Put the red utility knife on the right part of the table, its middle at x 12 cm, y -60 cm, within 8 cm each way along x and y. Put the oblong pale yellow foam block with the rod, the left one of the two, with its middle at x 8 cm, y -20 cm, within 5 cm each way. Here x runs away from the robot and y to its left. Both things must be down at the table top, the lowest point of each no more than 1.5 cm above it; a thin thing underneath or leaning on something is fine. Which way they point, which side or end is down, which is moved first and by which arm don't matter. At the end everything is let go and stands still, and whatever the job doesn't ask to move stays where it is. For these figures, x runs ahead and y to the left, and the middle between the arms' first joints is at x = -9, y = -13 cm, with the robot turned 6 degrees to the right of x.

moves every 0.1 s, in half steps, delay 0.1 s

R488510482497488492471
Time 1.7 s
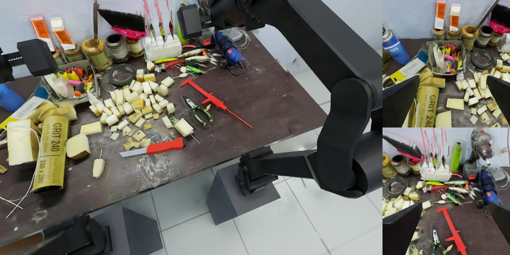C560 R511573370474565571594500535087 L407574331473566570593501536086

R476520465493476486471
R457538435488464477486
R443550416486458472508
R434560403484450467500
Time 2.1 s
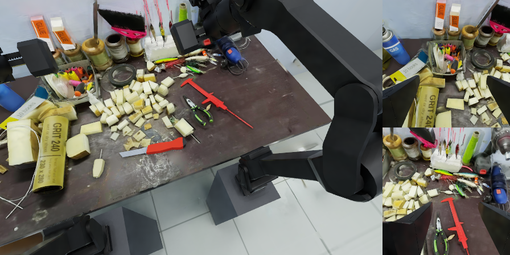C560 R502580358468574559583492555059 L407574331473566570593501536086

R434560401482444466500
R435564399481440463500
R437566400482440461500
R436570402480438461500
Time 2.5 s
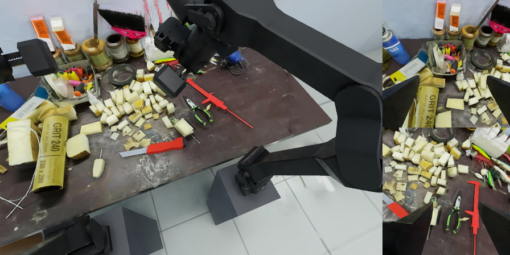C560 R489593338469588536551484584059 L407574331473566570593501536086

R438570403480438461500
R440574408481440463500
R443580411481442463500
R456576432484448467500
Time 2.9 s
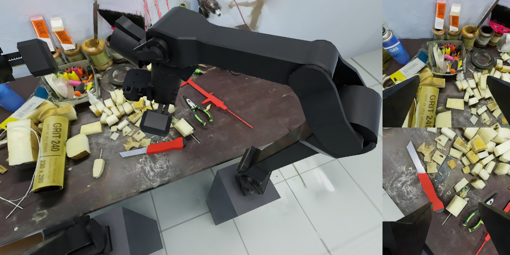C560 R477608319485598513508488599059 L407574331473566570593501536086

R468570449484452471500
R484554471486462476500
R492542483489468480500
R496520494494482489500
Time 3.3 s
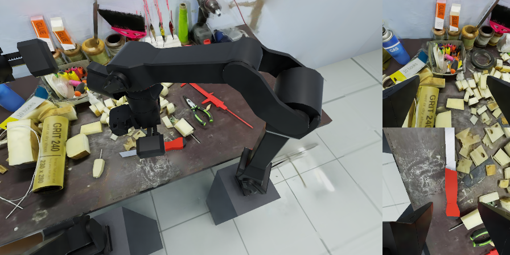C560 R473620312501600501479500598059 L407574331473566570593501536086

R498506499499494497500
hold
hold
hold
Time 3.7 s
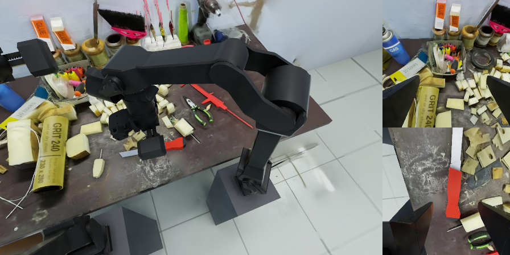C560 R473621311502600500476501597059 L407574331473566570593501536086

hold
R499518502
R501538503500502500500
R505568504
R507584505498504499500
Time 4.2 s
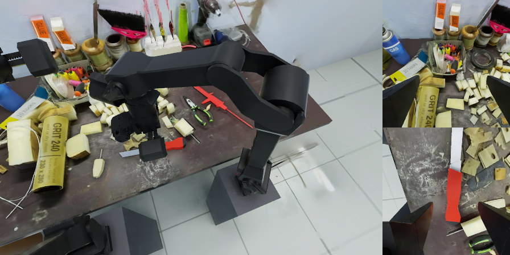C560 R473628312502600500477500597059 L407574331473566570593501536086

R505578504
R501560503
R501542498
R500532500
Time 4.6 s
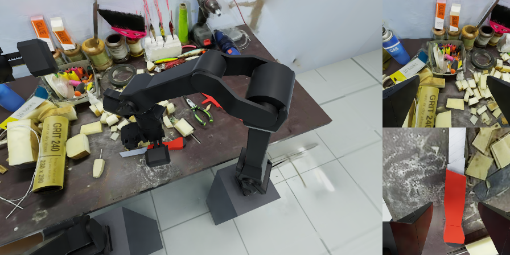C560 R474641312502600500478501598059 L407574331473566570593501536086

R500516500
R501506498
hold
hold
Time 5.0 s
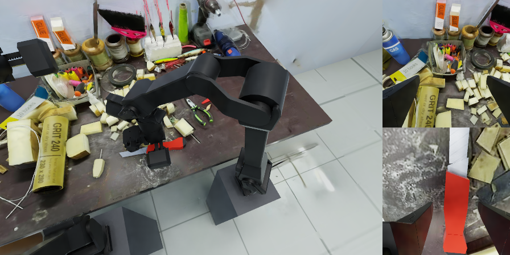C560 R474643312502600500478501598059 L407574331473566570593501536086

R500500500500500500460
R500502500500500500460
R500502500500500500472
R500500500500500500491
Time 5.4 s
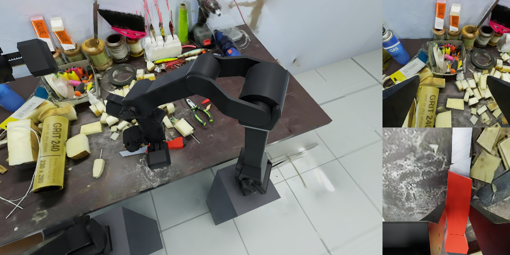C560 R474643312502600500478501598024 L407574331473566570593501536086

R502500501500500500492
R500500500500500500492
R500500500500500500492
R500478500
R500454500
R523424512
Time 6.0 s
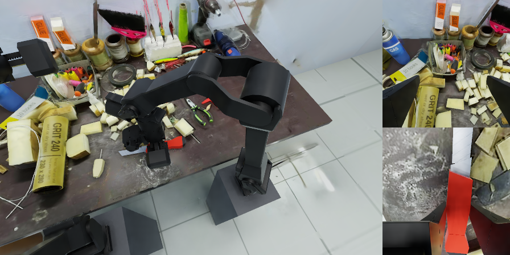C560 R474639312502600500478501598024 L407574331473566570593501536086

R547404527
R588432548
R615466562
R630492568
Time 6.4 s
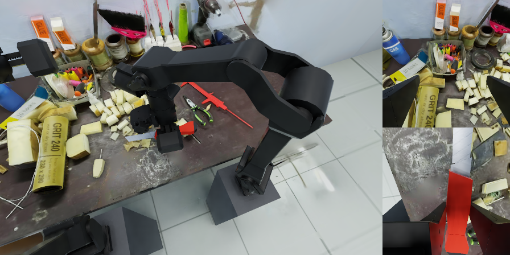C560 R489626321502600499479501598024 L407574331473566570593501536086

R630496568
R630500568
R629500570
R630500568
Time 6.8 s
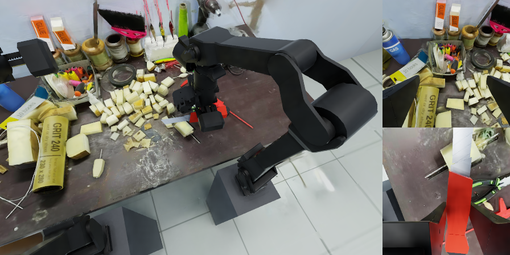C560 R515625334501600499479502598024 L407574331473566570593501536086

R630500568
R629498570
R627498569
R630500568
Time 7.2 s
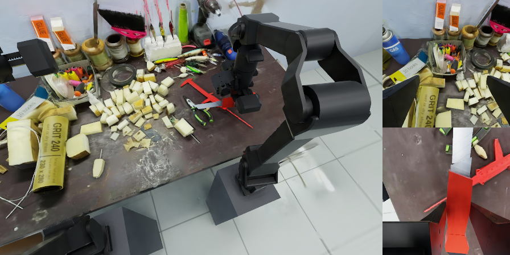C560 R541625348500600498478502598024 L407574331473566570593501536086

R631500571
R627516569
R621532567
R585556544
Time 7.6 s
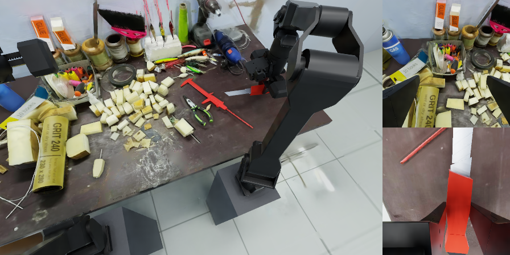C560 R566629361499600498479502598024 L407574331473566570593501536086

R551568527
R517562510
R505546504
R501530503
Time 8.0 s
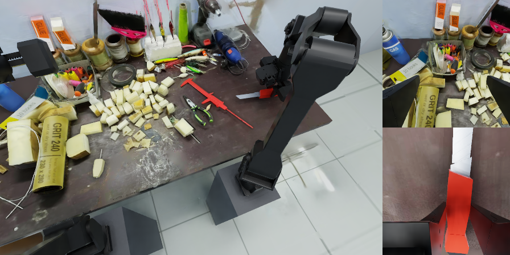C560 R572640364500600498478502598024 L407574331473566570593501536086

R500522500
R500510500
hold
hold
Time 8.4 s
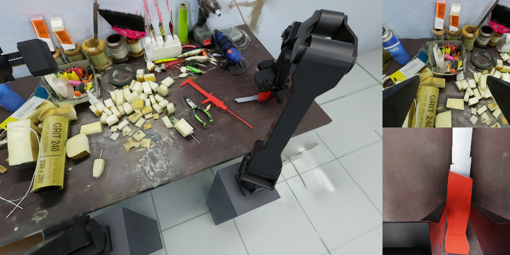C560 R572643365500600498478501598024 L407574331473566570593501536086

hold
R500500500500500500524 L510518483488502497472
R500500500500500500524 L520538465478506495472
R500498500500500500516 L538568438466510492485
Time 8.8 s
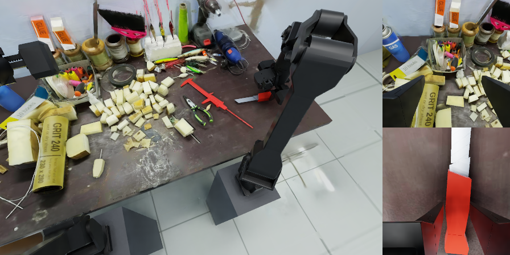C560 R572643365500600498478502598050 L409578328475571566594501534051

R500494500 L549588419458512490507
R500478500 L553604410453512488500
R500462500 L553608410448514488500
R501432503 L551612413447514487500
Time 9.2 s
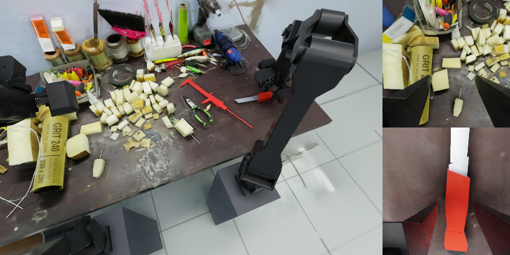C560 R572639365500600499478501598048 L419597311487590542597502525058

R500412500 L548616416447514487500
R500418500 L537608436453512488500
R500438500 L527598449455512489500
R502470501 L515572472463510490500
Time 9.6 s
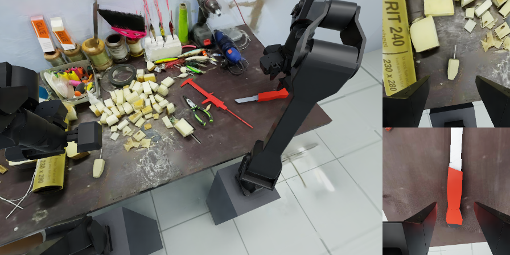C560 R573625365500600498478502598048 L427617297498599510599501515058

R500490500 L509552484468510493500
L502526495484504497500
L502506501
hold
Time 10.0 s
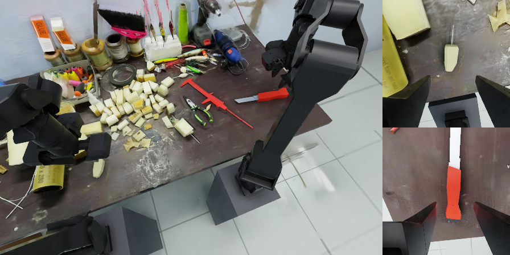C560 R573623365500600498478502598048 L428624295501600496599499511058

hold
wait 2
L499526508500506500500
L498554514500512500500
L499576513500512500500
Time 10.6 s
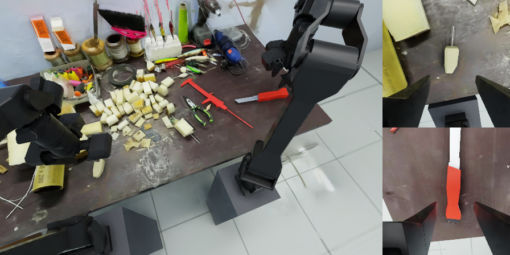C560 R573623365500600498478502598048 L428629296501600496600499508058

L500582509500510500500
L501566503
L500546500
L499522502
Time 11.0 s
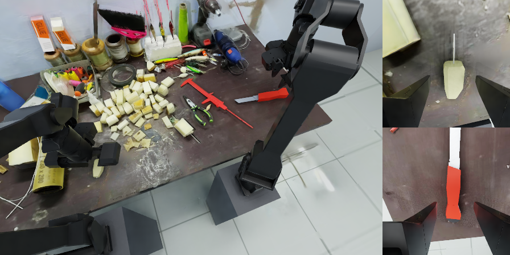C560 R573623365500600498478501598048 L428642297501600496600499504058

L500508500
hold
hold
L500500500500500500460
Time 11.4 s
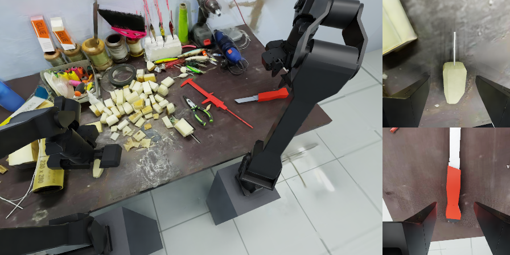C560 R573623365500600498478501598048 L428643297501600496600499504058

L500500500500500500460
L500500500500500500467
L500500500500500500488
L500500500500500500492
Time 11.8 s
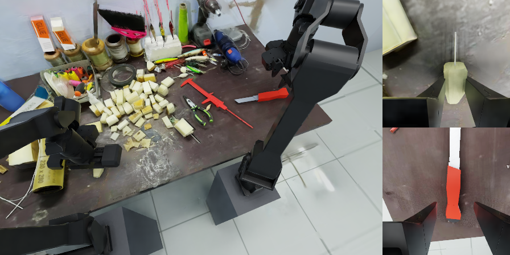C560 R573623365500600498478501598048 L428643297501600496600499504019

L500500500500500500493
L500500500500500500493
L500480500
L500458500
L522428505
L542408508
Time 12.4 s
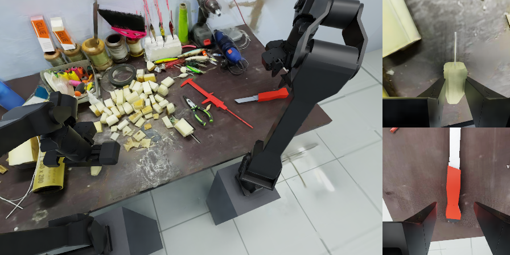C560 R573623365500600498478501598048 L429635298501600496600500502019

L584430517
L617462523
L634488528
L634496528
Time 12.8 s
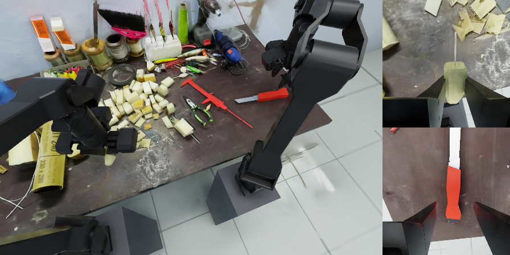C560 R573623365500600498478501598048 L450625302499600496600501503019

L635504527
L636504529
L628522526
L622540525
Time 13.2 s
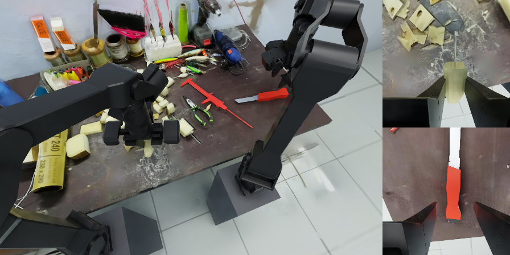C560 R573623365500600498478501598048 L476627308498600496600502503019

L580560518
L542566510
L510556502
L503542499
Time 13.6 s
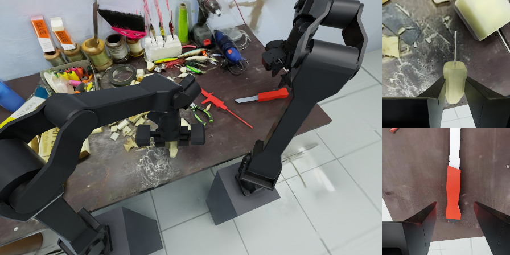C560 R573623365500600498478501598048 L487639310498600496600502503019

L500526500
L500520500
L500512500
L499506497
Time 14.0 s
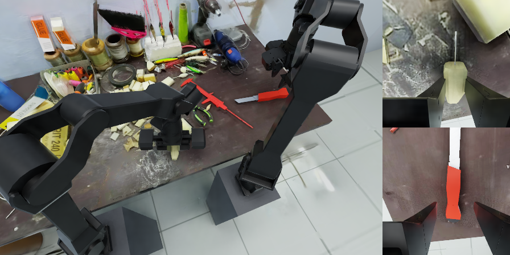C560 R573623365500600498478501598048 L487643310498600496600502503019

hold
hold
hold
L498502499500500500530
L498500499500500500530
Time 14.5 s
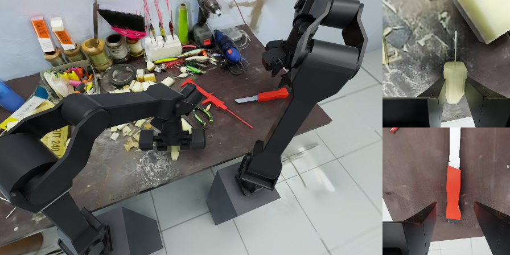C560 R573623365500600498478501598048 L487643310498600496600502503028

L500498500500500500520
hold
L502478501
L500462500
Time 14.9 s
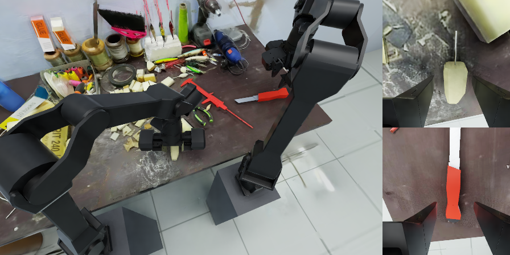C560 R573623365500600498478501598048 L487642310498600496600502503048

L501430503
L499412502
L502418501
L501438498
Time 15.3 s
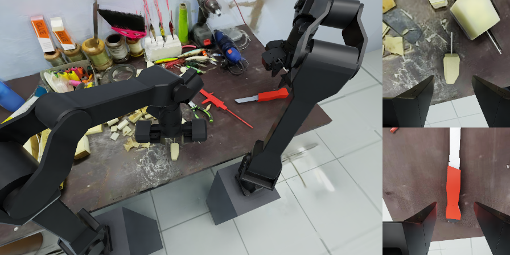C560 R573623365500600498478501598048 L487627310497600495600503503048

L502468501
L500488500
hold
hold
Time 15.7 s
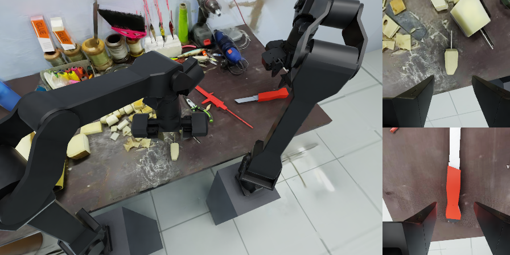C560 R573623365500600498478501598048 L487623310498600495600503503048

hold
hold
hold
hold
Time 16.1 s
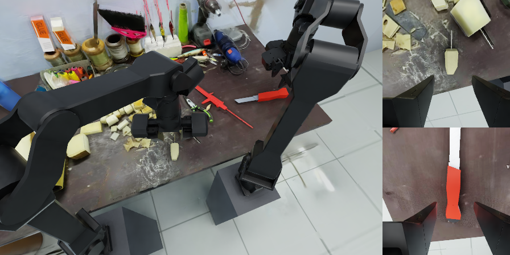C560 R573623365500600498478501598048 L487623310498600496600502503048

hold
hold
hold
hold
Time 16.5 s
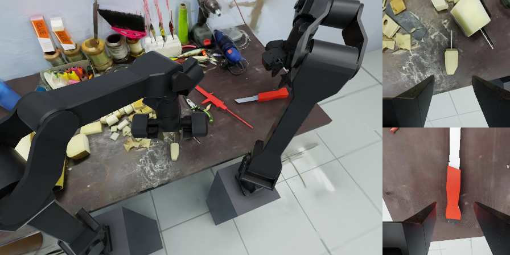C560 R573623365500600498478501598048 L487623310498600496600502503048

hold
hold
hold
hold
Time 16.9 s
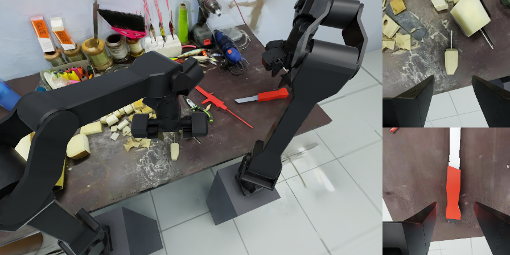C560 R573623365500600498478501598048 L487623310498600496600502503048

done
